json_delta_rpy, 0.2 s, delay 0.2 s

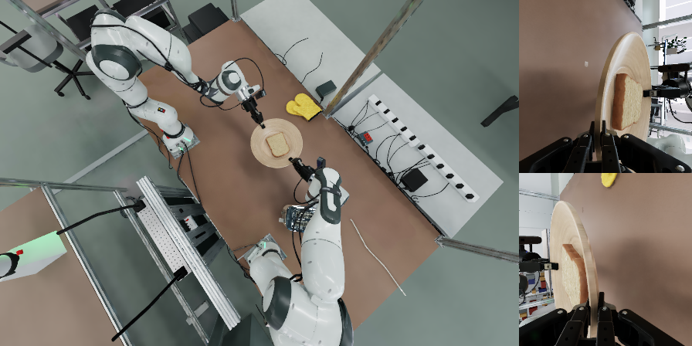R 441 -135 253, 1 84 -55, -1 -55 -84, 10. L 441 128 250, -1 -85 -52, -1 -52 85, 10. Camera 160 -191 1094, 11 13 -99, 79 -62 1

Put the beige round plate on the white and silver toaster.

{"right": {"position": {"x": -0.4, "y": 0.2, "z": -0.6}, "rotation": {"roll": 0.0, "pitch": -0.2, "yaw": 0.0}, "grip": 0.00}, "left": {"grip": 0.04}}
